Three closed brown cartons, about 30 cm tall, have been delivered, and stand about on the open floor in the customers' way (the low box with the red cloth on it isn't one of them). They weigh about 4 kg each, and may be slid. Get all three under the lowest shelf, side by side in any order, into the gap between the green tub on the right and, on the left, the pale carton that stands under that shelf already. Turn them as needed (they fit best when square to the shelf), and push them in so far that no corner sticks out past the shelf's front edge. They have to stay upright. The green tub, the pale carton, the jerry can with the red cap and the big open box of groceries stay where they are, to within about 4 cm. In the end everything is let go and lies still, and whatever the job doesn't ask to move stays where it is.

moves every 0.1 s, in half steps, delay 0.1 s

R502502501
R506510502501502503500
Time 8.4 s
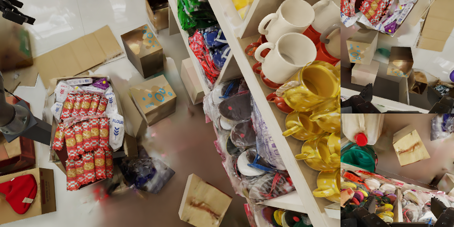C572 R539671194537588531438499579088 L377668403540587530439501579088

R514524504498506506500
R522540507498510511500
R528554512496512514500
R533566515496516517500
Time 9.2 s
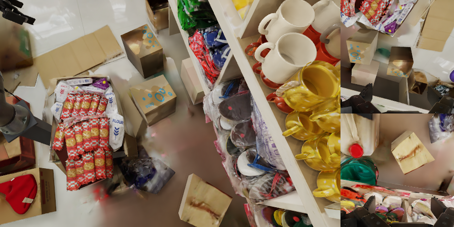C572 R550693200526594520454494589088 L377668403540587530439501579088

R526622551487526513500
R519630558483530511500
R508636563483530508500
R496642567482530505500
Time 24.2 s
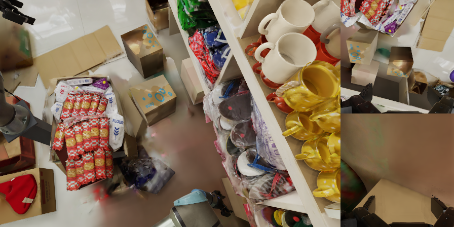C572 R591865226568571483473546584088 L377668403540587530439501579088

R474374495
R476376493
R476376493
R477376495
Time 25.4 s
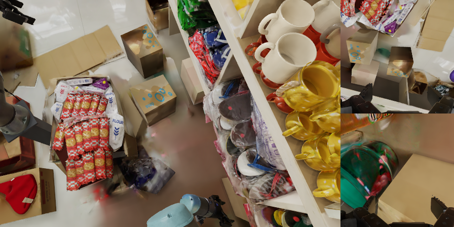C572 R576800222568571483473546584088 L377668403540587530439501579088

R484420494
R494466498
hold
hold
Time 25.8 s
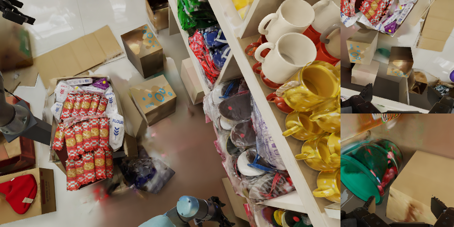C572 R573788221568571483473546585088 L377668403540587530439501579088

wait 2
L504502501
L516506501501506503500
L537512503501514506500
L555522503500522507500
L573528505500528507500
L588540508501534510500
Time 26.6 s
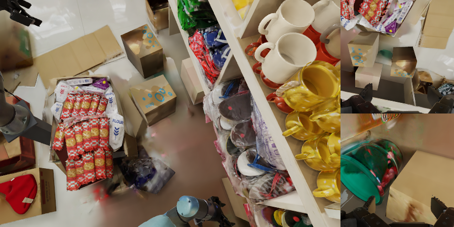C572 R573788221568571483473546585088 L384671403540588526446499584088

L603550511501540513500
L612562512501544513500
L621574513501548510500
L625588514499552509500
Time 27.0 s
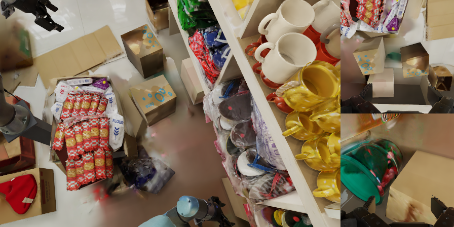C572 R573788221568571483473546585088 L403681405539591516470496595088

L629602516499556509500
L629616516500558507500
L625630514499560504500
L619642512499562502500
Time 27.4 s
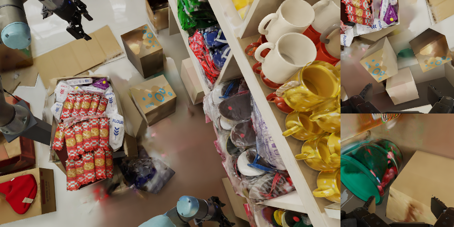C572 R573788221568571483473546585088 L426700407537593503505495600088

L612652512498562499500
L603660511498560496500
L591666508497558493500
L579670504497558491500
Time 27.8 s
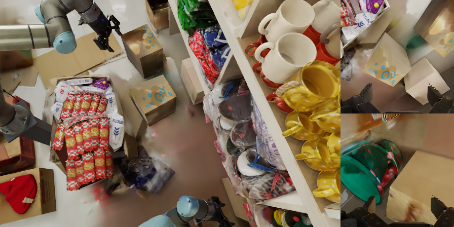C572 R573788221568571483473546585088 L448732409536592485547496588088

L565670503496556488500
L553668499496552488500
L541660496496546488500
L530652491497542486500
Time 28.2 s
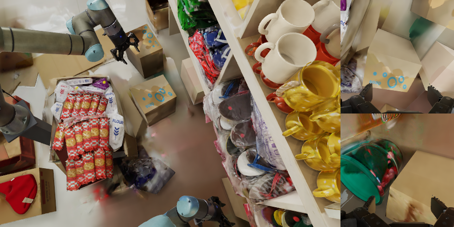C572 R573788221568571483473546585088 L458759409536589472571494571088

L520638492497538486500
L511624491497534486500
L507606490498528489500
L504586491498522489500
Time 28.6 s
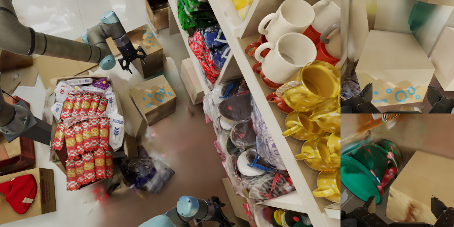C572 R573788221568571483473546585088 L461783408535586462584488552088

L502562494498516492500
L499538497499510494500
L498516499
L500504500
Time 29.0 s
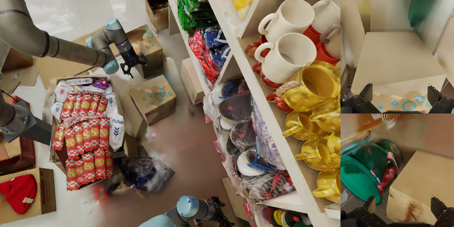C572 R573788221568571483473546585088 L461794406535584458588485544088

hold
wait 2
L503522502
L513578506
L516652508
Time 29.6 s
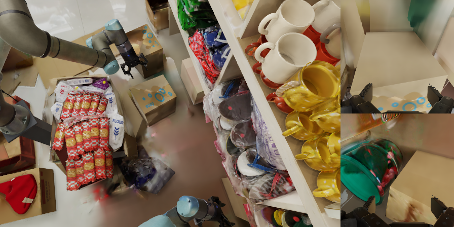C572 R573788221568571483473546585088 L462798407535584458589484544088

L513710506
L499728497
L487706491
L483642489
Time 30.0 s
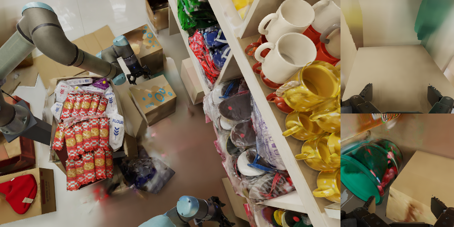C572 R573788221568571483473546585088 L463832407536584458589484544088

L490566493
L498516496
hold
hold
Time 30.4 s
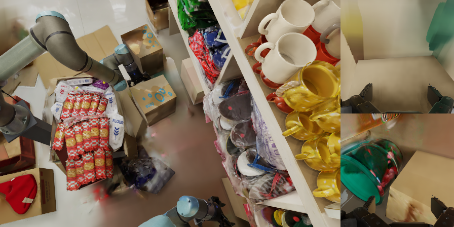C572 R573788221568571483473546585088 L461845406535584458589484544088

hold
L505500489
L510502478
L512504474
L509504479
L504506483
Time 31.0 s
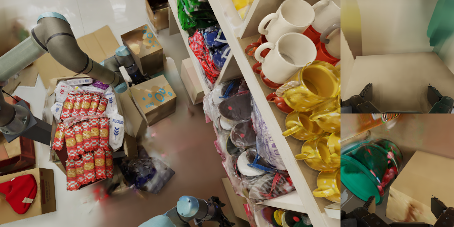C572 R573788221568571483473546585088 L463845403536583458589484544088

L502506482499498504500
L499508483498496506500
L498508482497492508500
L497508476496490509500
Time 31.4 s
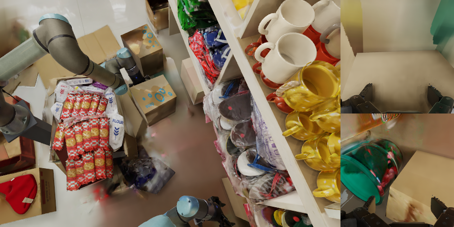C572 R573788221568571483473546585088 L464846400534584458588487546088

L496510466494488513500
L497510465494486513500
L497510465494486513500
L503510466492490512500
